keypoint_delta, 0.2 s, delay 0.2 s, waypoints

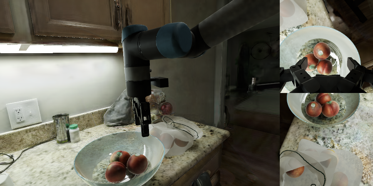R -7 199 460, 1 100 0, 23 0 -97, 85. Camera 380, -1 18 98, 100 6 0

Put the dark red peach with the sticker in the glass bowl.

R504492498498500504501501496
